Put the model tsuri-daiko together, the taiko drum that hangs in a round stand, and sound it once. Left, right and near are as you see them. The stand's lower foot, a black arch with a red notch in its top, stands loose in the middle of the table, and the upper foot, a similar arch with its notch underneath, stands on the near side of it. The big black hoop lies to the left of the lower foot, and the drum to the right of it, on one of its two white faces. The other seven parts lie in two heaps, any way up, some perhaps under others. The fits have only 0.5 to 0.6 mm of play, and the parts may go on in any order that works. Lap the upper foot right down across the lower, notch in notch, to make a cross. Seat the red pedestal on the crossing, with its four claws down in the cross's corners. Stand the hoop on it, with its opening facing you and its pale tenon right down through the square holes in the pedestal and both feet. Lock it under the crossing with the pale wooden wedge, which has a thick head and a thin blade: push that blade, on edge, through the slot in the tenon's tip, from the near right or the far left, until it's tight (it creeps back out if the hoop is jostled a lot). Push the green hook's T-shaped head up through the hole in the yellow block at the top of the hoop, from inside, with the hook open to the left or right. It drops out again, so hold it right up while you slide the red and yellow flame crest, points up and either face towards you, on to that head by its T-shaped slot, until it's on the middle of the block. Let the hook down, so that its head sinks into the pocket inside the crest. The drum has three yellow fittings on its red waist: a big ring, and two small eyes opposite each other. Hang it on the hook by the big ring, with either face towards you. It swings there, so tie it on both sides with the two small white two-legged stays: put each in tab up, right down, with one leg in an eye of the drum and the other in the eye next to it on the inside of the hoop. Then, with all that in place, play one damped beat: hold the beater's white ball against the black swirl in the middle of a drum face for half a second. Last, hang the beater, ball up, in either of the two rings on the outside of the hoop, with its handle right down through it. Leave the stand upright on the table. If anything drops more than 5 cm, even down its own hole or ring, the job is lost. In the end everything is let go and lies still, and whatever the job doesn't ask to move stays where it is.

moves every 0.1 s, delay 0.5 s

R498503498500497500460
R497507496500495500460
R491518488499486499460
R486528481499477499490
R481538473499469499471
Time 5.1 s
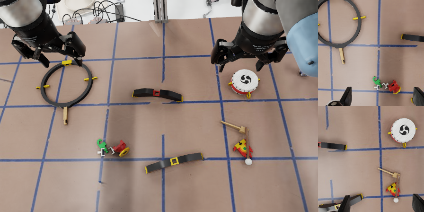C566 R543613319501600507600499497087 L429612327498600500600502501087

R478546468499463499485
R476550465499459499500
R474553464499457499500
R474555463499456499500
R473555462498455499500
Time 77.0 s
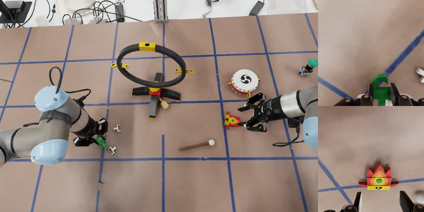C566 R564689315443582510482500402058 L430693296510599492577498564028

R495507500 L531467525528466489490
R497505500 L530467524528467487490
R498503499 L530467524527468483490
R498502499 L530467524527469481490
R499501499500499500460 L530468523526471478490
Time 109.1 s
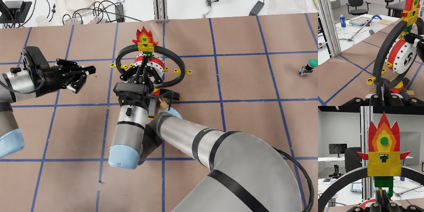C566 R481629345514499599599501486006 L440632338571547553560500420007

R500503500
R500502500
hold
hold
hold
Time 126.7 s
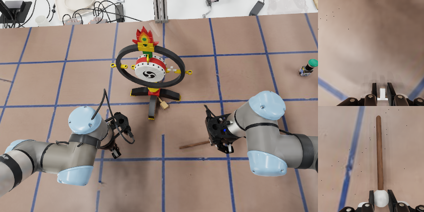C566 R538693293473596495482500598023 L443700290500600500558500418019

hold
L500499500500500500492
L500497500500500500493
L500491500500500500493
L500485500
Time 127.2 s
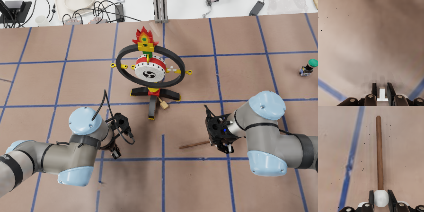C566 R538693293473596495482500598023 L443700290500600500558500418013

L501482501
L501481502
L501485502
L500490501
L500493501
L500496501
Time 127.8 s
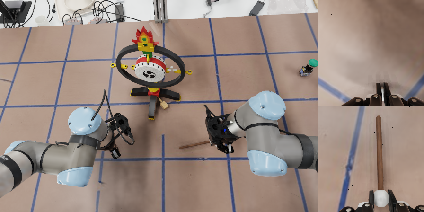C566 R538693293473596495482500598023 L443699289500600499558499418007

L500497502
L500497502
L500498502
L500498502
hold
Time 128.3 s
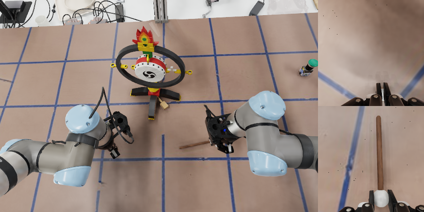C566 R538693293473596495482500598023 L443696289500600499558499418007

hold
hold
hold
hold
L501498502502499500493
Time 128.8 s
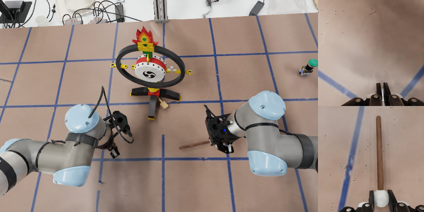C566 R538693293473596495482500598023 L443695289500600500558500418007

L502495504505498500493
L505486513513494499493
L508478520520491498493
L511470528527488496493
L513464533532486495492
L515461536534485493493
L515459537535485491493
L515459536534486490493
L515459535534486489492
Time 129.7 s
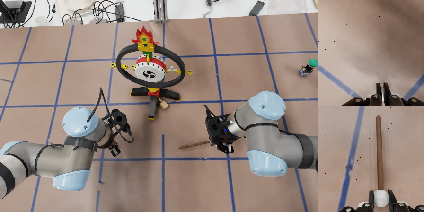C566 R538693293473596495482500598023 L444692293501600509561507421007

L515460534533487487493
L514461534533487486493
L514461533532488485493
L514461532531488484493
L514461532531489482493
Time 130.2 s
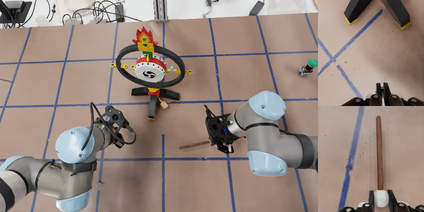C566 R538693293473596495482500598023 L449680304504590543573526437007

L514461532531490481493
L514461532531491480493
L514460533532492479493
L515459534532493477493
L515458535533494476492
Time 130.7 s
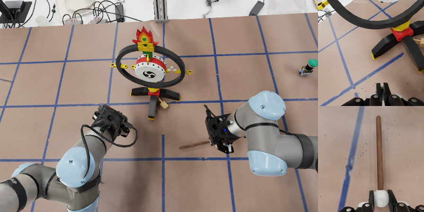C566 R538693293473596495482500598023 L453668315509569572585532458007

L515458535533495474493
L515457535533496473493
L513464529528497477492
L511470523523498480493
L507481515516499487493
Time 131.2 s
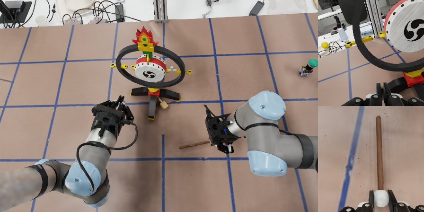C566 R538693293473596495482500598023 L457656326513540591594523476007

L505489508510500492492
L503495504505500496492
L502498502502500498492
hold
hold
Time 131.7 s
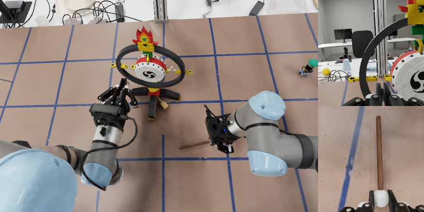C566 R538693293473596495482500598023 L462643335515507599599505485007

hold
hold
hold
hold
L500499503
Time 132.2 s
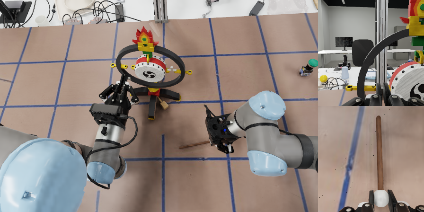C566 R538693293473596495482500598023 L462641337515500599599500485007

L500498507
L501495516
L502491524
L503490529500500499492
L503490532
L503492529
L502494526
L502497519
L501499514
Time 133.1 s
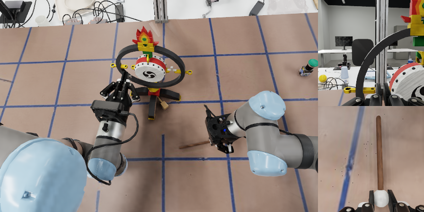C566 R538693293473596495482500598023 L463641340515500599599500485007

L500503509
L500504505
L500505503
L499505502
L499504501
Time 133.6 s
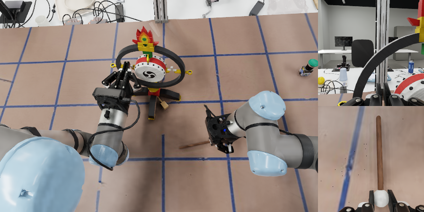C566 R538693293473596495482500598023 L464639348515500599599499485007

L499503501
L499502501
hold
hold
hold
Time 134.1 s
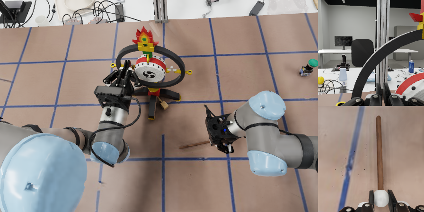C566 R538693293473596495482500598023 L465640350515500599599499485007

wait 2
L500500500
L500501500
L500504499
L500506499
L500506499
L500505500
L500504500
L500502500
hold
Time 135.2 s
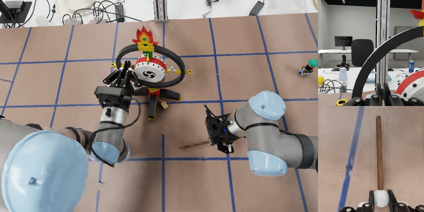C566 R538693293473596495482500598023 L464641350515500599599499485007

hold
L500501500500501500514
L500501500500501500508
L501501500500501500508
L500501500500500500508
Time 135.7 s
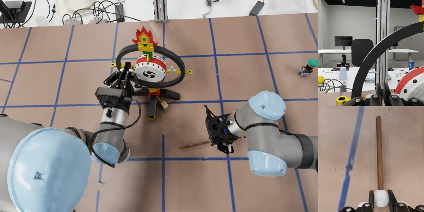C566 R538693293473596495482500598023 L464642350515500599599499485007

hold
hold
hold
hold
hold
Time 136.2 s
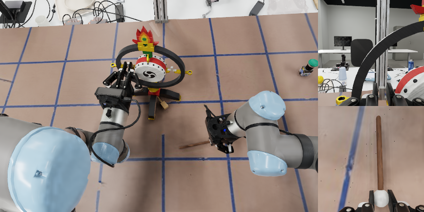C566 R538693293473596495482500598023 L464643350515500599599499485016

hold
hold
hold
R497498501502497499490 L501500499
R494496503503495497490 L500500497
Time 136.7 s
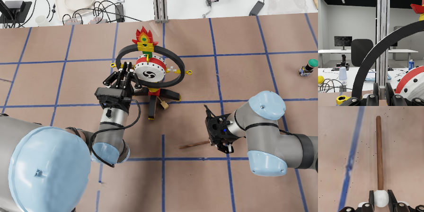C566 R538693293473596495482500598023 L464643350515500599599499485015

R485489510510486492490 L499500490
R476481516516479487490 L498500484
R467474523522471482490 L496500478499501501500
R460468527526466478490 L495499473
R455464530529464476490 L492496476495503507500
R451461532531463475490 L490495480492505512500
R449460533532464474490 L486494487487508517500
R447459534533464474490 L484494491483511521500
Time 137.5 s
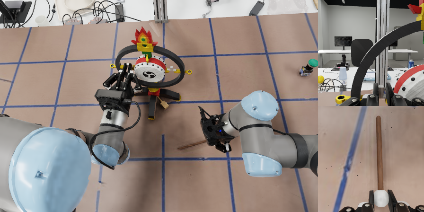C566 R535691294479598498472495596023 L464643348515500599599499485015

R446458534534466474490 L482493494481513522500
R445457534534468474490 L480493495480515522500
R445457533534471475490 L479493495479517520500
R445457532534473476490 L479493494479518517500
R446458531533476477490 L478492494480520514500
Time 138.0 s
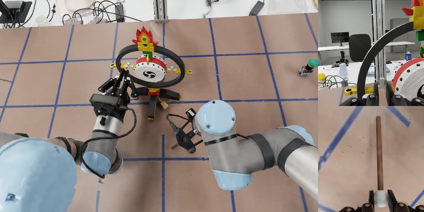C566 R522681304500597524436482575023 L462642342519508598598507481015

R447458531533478478490 L478491494480521511500
R448459530532482480490 L477490494481522508500
R448459530531484481490 L476488494482523505500
R449460529530487483490 L475486494484524499500
R449460529530489484490 L473485494485525495500
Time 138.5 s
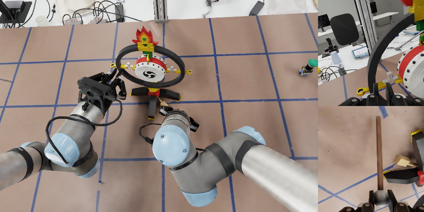C566 R506668315512581558411483542023 L456641341529533590590523463015

R457466524525492487490 L471483494488524488500
R464472520521494490490 L469481494491523483500
R476482513514496493490 L472482495495519482500
R485489507508498496490 L475482496498514482500
R492495504504499498490 L482486498500509486500
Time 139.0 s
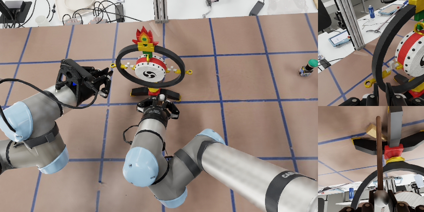C566 R491656325513555583402493520023 L449639340545553572576520438015

R496498502 L488490499501505491500
R498499501 L493493500501502495500
L496496500501501497500
L498498501
L498498501
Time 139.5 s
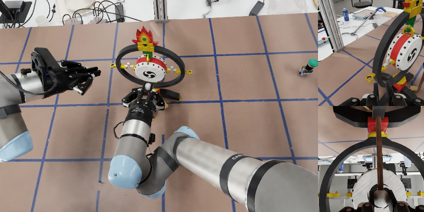C566 R481648330512536592401500513023 L442635338567551554562503421015

hold
hold
hold
hold
hold
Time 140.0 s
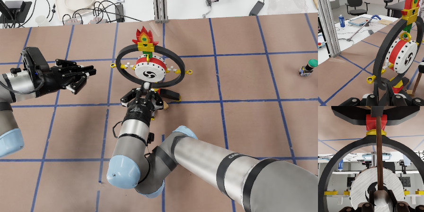C566 R480647331512535593401501512023 L439633338571546552559500419015

hold
R501500504
R501500508
R502500516501500501490
R503500524
R504500524
R504500523
R503500518
R502500514
R501500510
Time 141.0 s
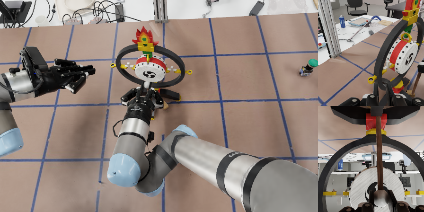C566 R480647332512535593401500512023 L439633339572546553559500420015

R501500507
R501500505
R501500503
R501500502
hold
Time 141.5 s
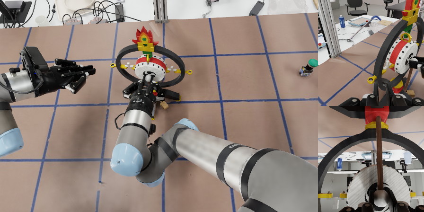C566 R481647338512534593401500512023 L439633338572546553559500419015

hold
hold
hold
hold
hold
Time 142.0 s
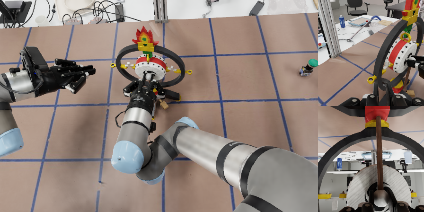C566 R482648340512534593401500512023 L439633338572546553559500419015

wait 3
R499500498501500500490
R499499497
R499499493
R499499489
R505495483498496499490
R510490478496492499490
R519480475493485499490
R527473473490480498490
R533467476489475498490
R537464478489473498490
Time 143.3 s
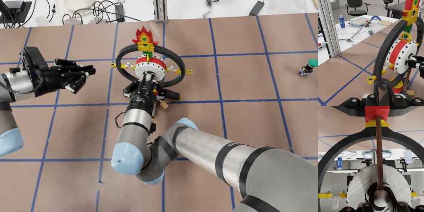C566 R481647339512534593401500512023 L439633338572546553559500419015

R538463483491472499490
R538463488492471500490
R537463494495471501490
R536464499497472502490
R535464506500472503490
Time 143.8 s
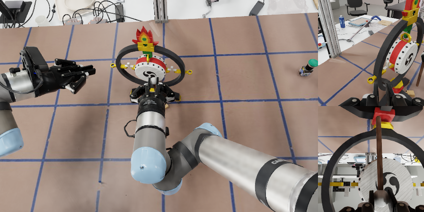C566 R487641332498541591400502497023 L439633338572546553559500419015

R535464511502473504490
R534464517505474505490
R534463522507474506490
R534463527509475507490
R534463532511476507490
